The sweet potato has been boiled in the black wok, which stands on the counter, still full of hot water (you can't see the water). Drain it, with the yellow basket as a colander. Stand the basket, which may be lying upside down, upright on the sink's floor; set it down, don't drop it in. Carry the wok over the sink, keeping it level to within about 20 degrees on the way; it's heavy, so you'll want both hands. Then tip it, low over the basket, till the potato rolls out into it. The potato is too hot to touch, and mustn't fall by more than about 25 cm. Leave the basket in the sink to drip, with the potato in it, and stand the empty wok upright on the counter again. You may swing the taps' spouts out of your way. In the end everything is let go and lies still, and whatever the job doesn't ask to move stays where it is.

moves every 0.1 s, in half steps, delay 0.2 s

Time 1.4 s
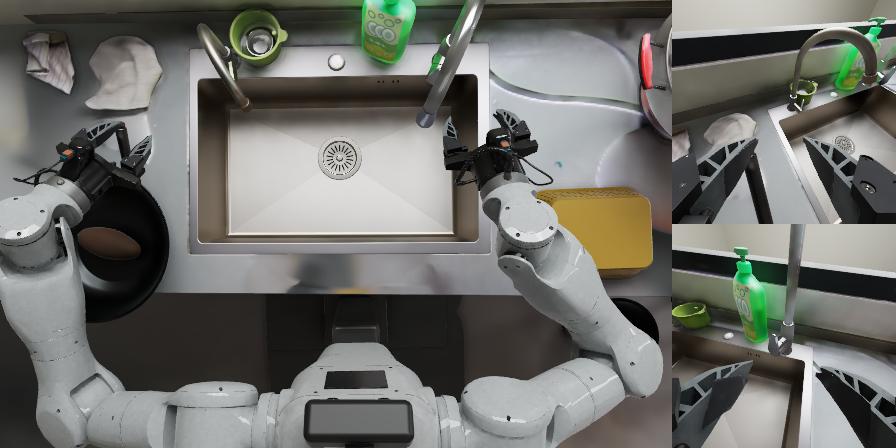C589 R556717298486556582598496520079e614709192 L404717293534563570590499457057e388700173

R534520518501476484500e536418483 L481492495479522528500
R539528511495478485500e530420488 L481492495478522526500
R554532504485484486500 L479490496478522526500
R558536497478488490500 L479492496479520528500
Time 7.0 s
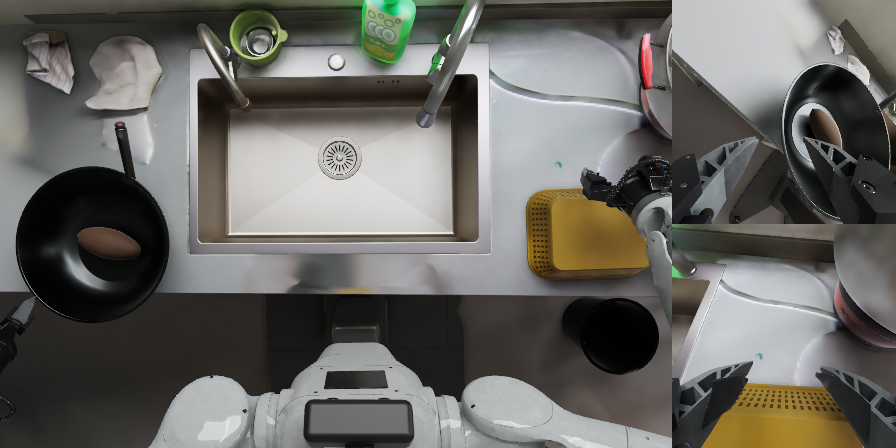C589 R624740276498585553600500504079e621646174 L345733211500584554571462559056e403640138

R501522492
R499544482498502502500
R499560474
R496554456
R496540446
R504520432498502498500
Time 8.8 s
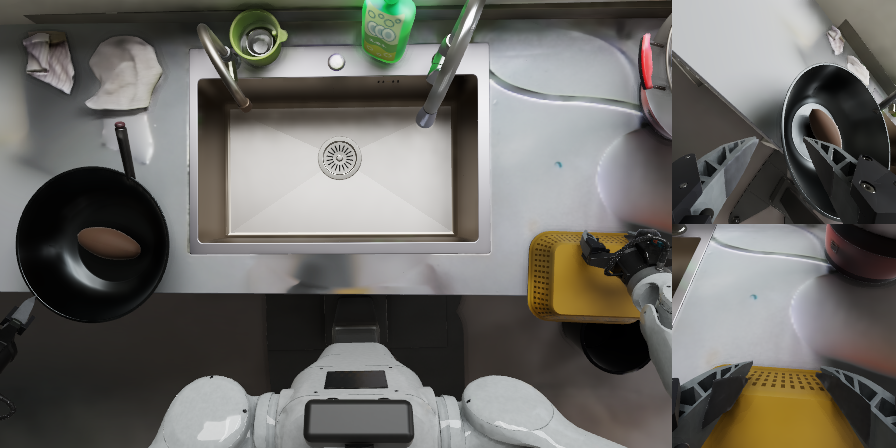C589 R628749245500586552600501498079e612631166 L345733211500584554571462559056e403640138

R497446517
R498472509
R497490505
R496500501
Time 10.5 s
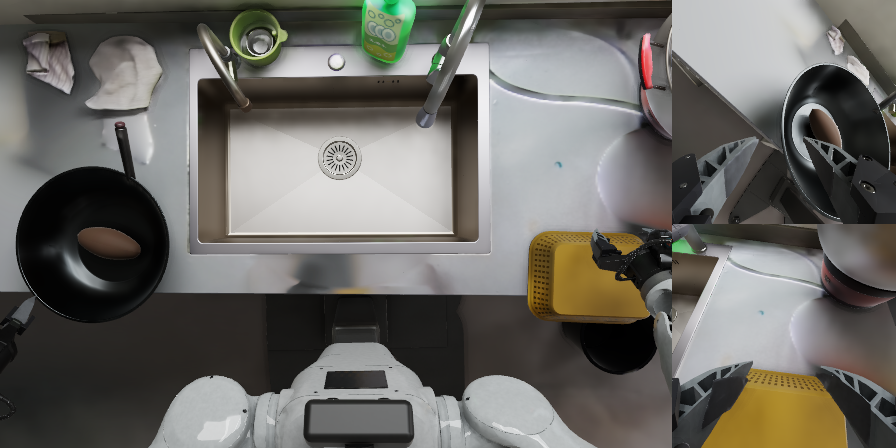C589 R628737245502583556600494505079e605624160 L345733211500584554571462559056e403640138

R498490443516478475500
R498492443516480475500
R496492444516480477500
R498490443516478477500
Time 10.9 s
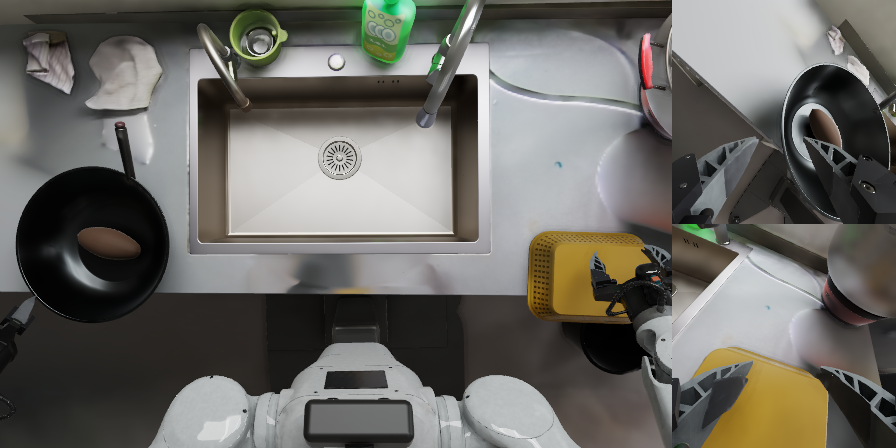C589 R627734236506575566595475520079e599621155 L345733211500584554571462559056e403640138

R498490443516478477500
R498490443516480477500
R498492445516480477500
R498490445518480476500
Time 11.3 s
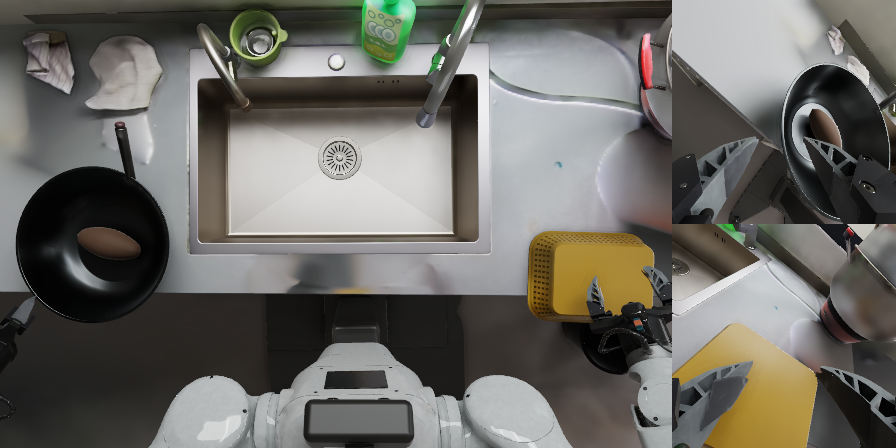C589 R626732225506565576584455532079e594620149 L345733211500584554571462559056e403640138

R502488447518480476500
R504488446518480476500
R505492448518484474500
R505496450520486474500
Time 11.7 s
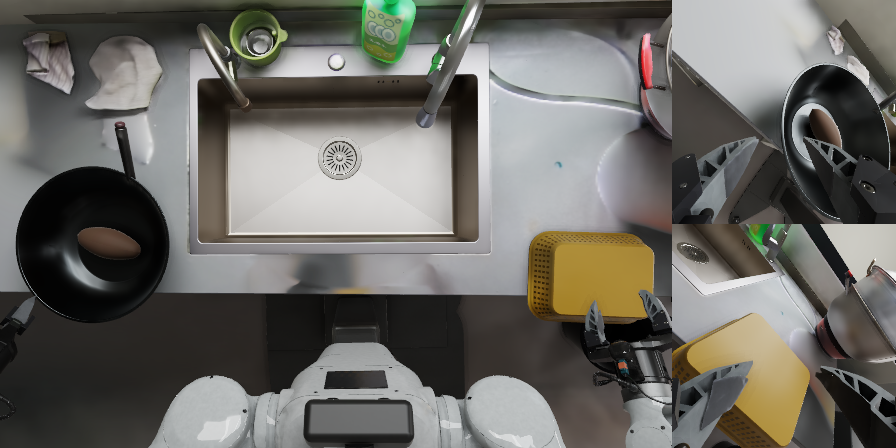C589 R624730215502555584568438539079e591625139 L345733211500584554571462559056e403640138

R501504453521490472500
R504512455521494470500
R503518459523498469500
R503520459525502469500
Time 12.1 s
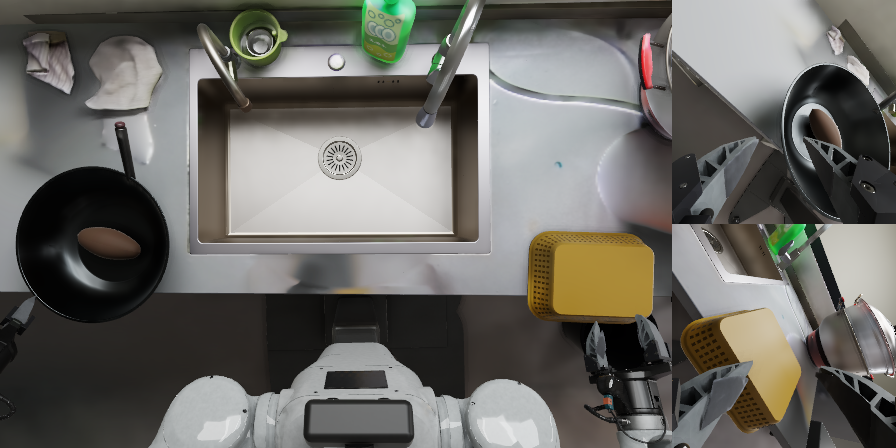C589 R623730205501544590548421538079e583636124 L345733211500584554571462559056e403640138

R503522459525502469500
R501524459523502469500e458588461
R503526459522502467500e466584472
R498530458521500470500
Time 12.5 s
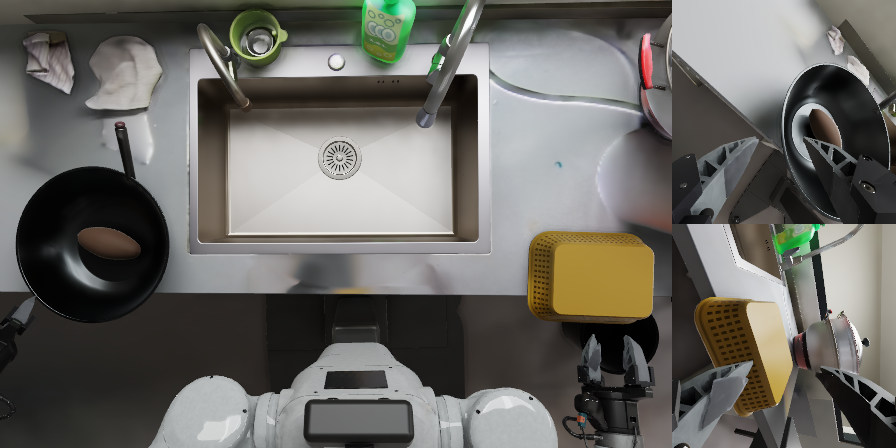C589 R623734197508528596527407525079e573654111 L345733211500584554571462559056e403640138

R502538465522502476500
R501546473523502480500
R500556488524502485500
R502558498521502492500
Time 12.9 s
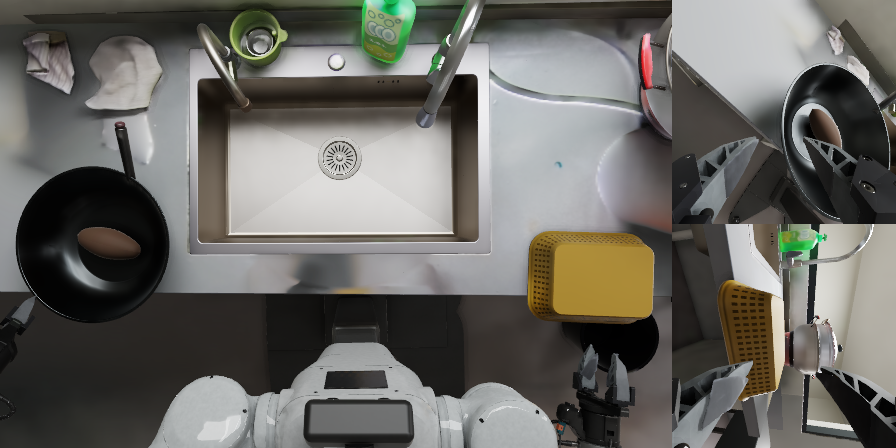C589 R622739190511510599506401510079e568671107 L345733211500584554571462559056e403640138

R501550506516500497500
R503540506512500498500
R501534504510500498500
R501530504508500501500
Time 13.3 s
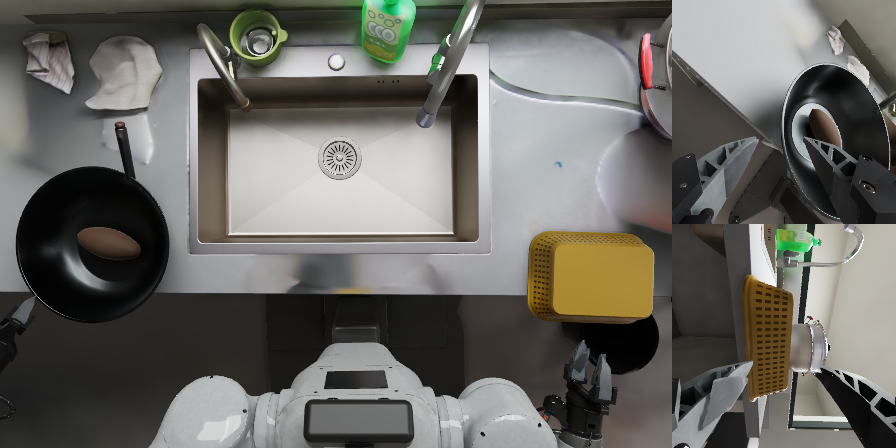C589 R622749189512497599500400496079e569687109 L345733211500584554571462559056e403640138

R501524504
R500518502504500499500
R500514500
R500514502502500500500
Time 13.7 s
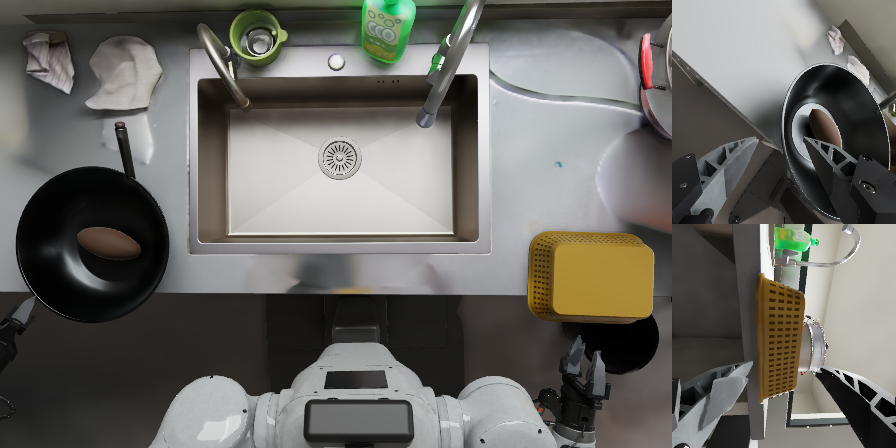C589 R622754189512491599500400491079e571695111 L345733211500584554571462559056e403640138

R498512502504498499500
R498514502e492528510
R500516502502500500500e489528508
R504508499
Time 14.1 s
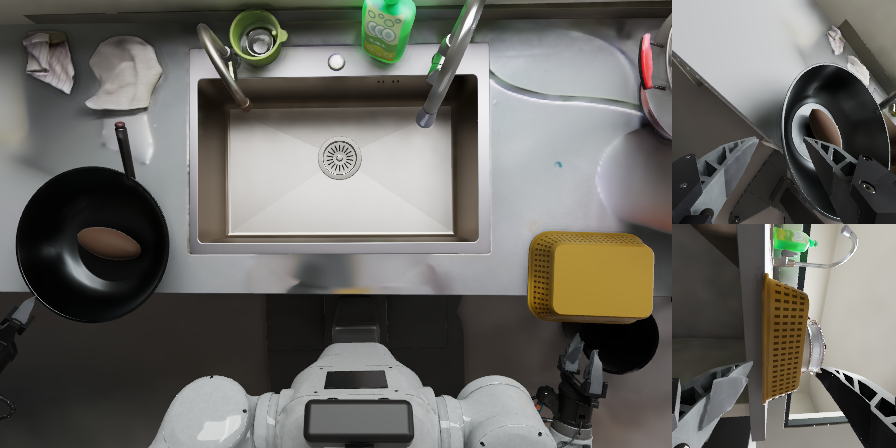C589 R622756190511489599499401489079e571698113 L345733211500584554571462559056e403640138

hold
hold
hold
hold
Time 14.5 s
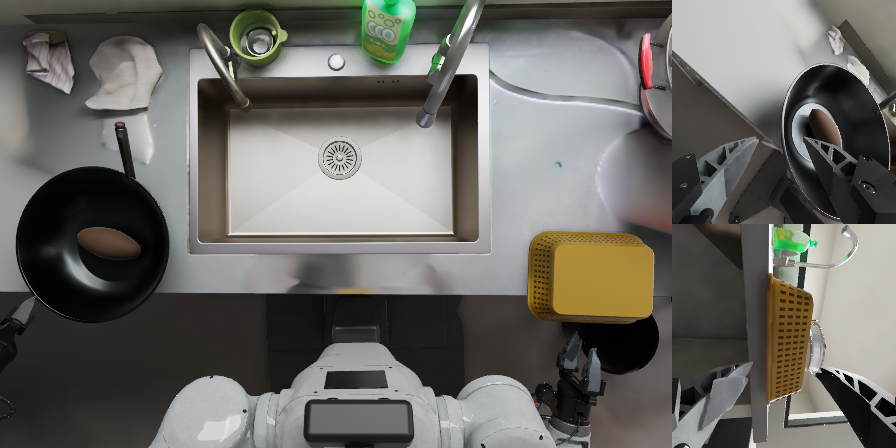C589 R622757190512488599499401488079e570701114 L345733211500584554571462559056e403640138

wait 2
R502496510500498502500
R504494520500496502500
R507488537502494500500
R508486545502494500500
R505488540
R504490532
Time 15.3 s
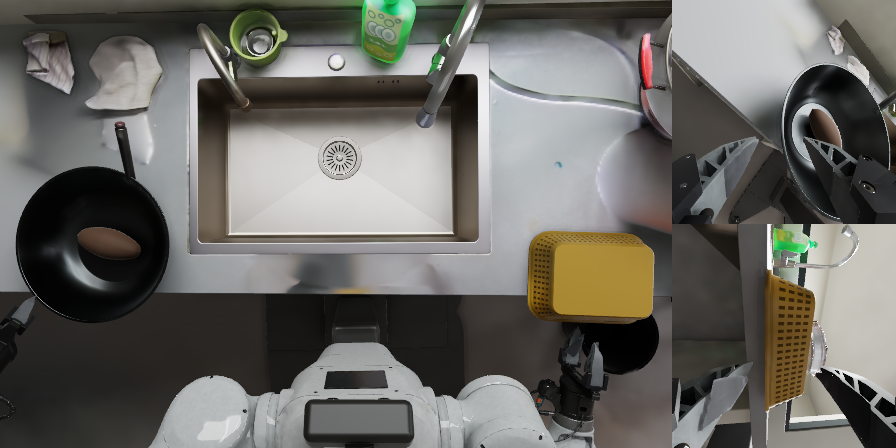C589 R623757194510488599500401488079e572701114 L345733211500584554571462559056e403640138

R503494528
R503492526500496500500
R502494522
R501494518e494508503
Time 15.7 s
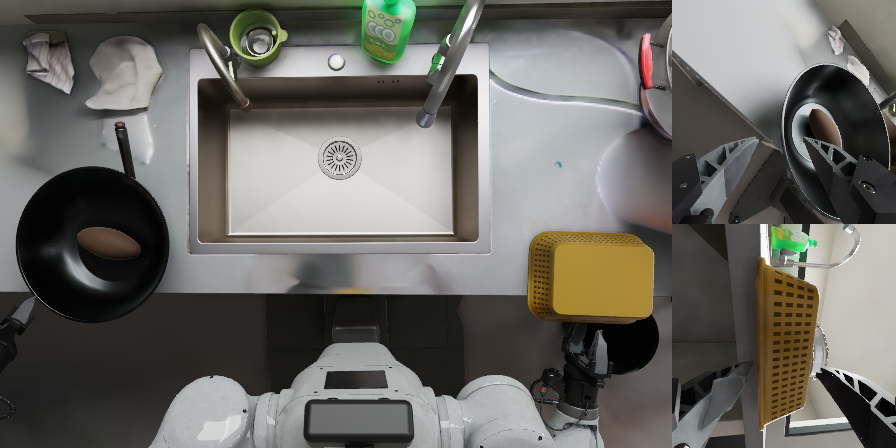C589 R624755200508488599500401488079e573702115 L345733211500584554571462559056e403640138

R501496514e492510501
R500496512
R501496514
R501496514
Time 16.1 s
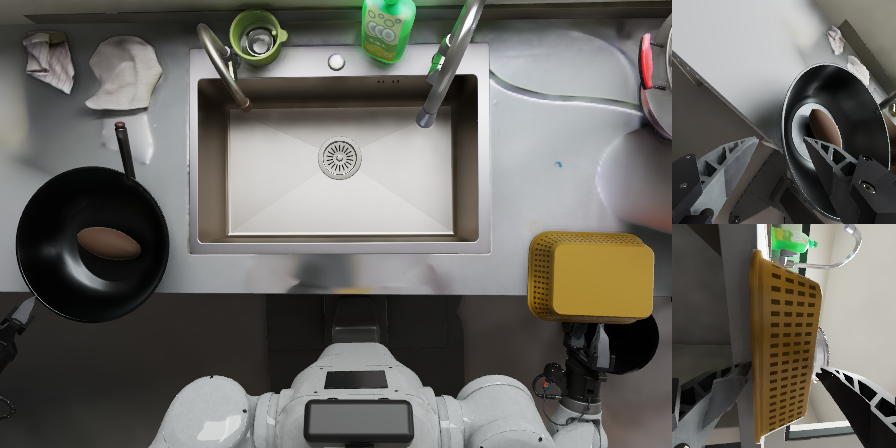C589 R625755203507488599500401488079e573703115 L345733211500584554571462559056e403640138

R500496510
R499498506
R501498504
hold
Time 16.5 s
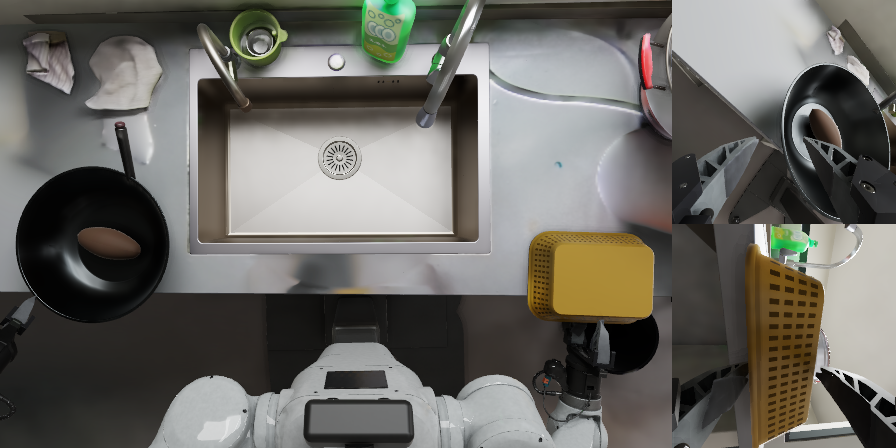C589 R625754205507488599500401488079e573703116 L345733211500584554571462559056e403640138

hold
R501494504
R501490504
R498480502
R498470502
R499454504502500502495
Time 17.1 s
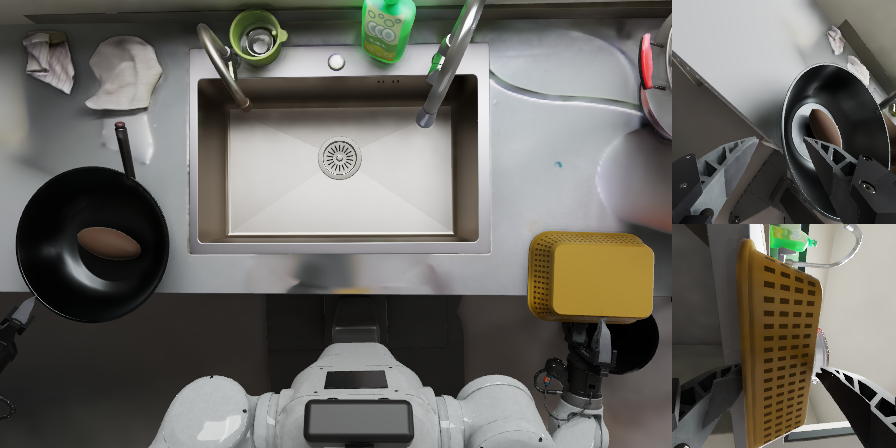C589 R625753206507488599500401487079e572703115 L345733211500584554571462559056e403640138

R499442508504500501495
R499432514506500499500
R498428521
R497430529506500499481e510462488
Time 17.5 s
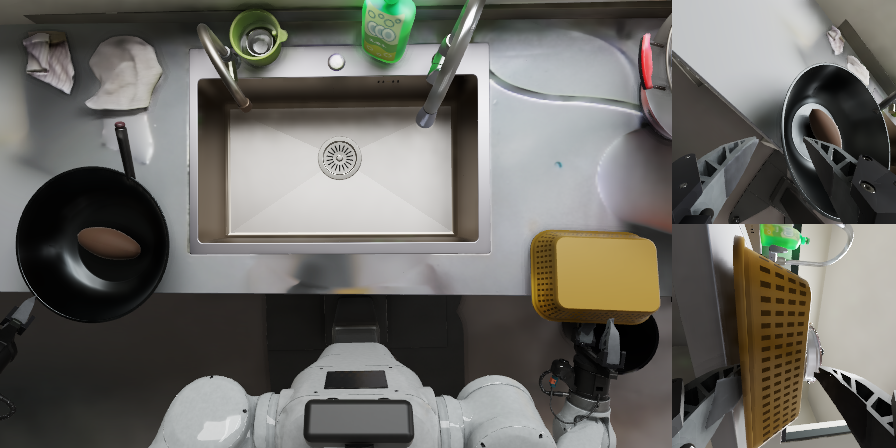C589 R625743208508485599501401485075e571698113 L345733211500584554571462559056e403640138

R498434535506498501481e515466493
R495448540504496501472
R495452538506498499482
R498460531506500499460
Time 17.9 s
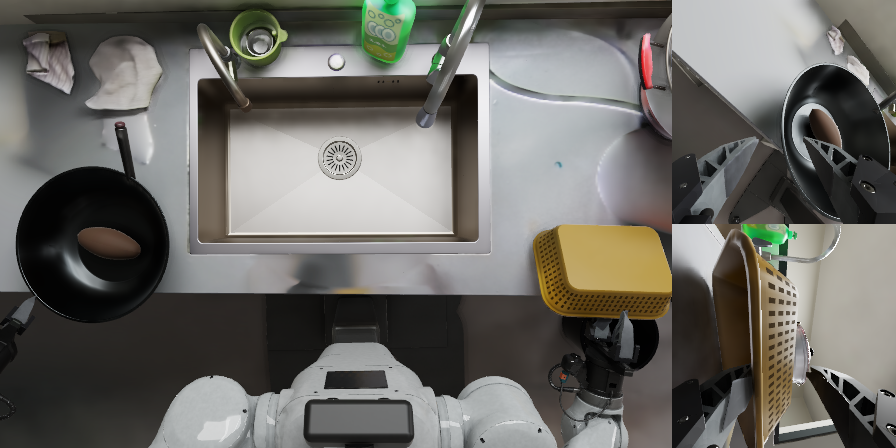C589 R625730214508482598501402481053e572693111 L345733211500584554571462559056e403640138

R498466525504500499460
R498472513502498500472e510480498
R497476507500498500491e509476496
R498484500498500500494
